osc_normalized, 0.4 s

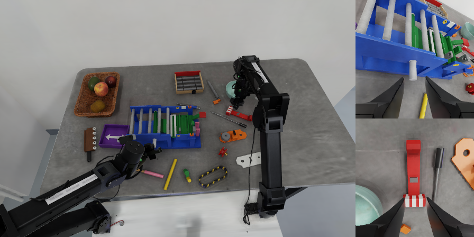R 460 -304 75, -6 -5 -100, -83 56 2, 31. L 241 116 136, 72 -33 -61, -6 -90 42, 29. Camera -134 23 865, 57 -4 -82, -8 -100 -1

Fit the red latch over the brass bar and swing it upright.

[-0.023, -0.026, -0.178, 0.000, 0.000, 0.005, -0.11, 0.000, 0.000, 0.000, 0.000, 0.000, 0.000, 0.35]
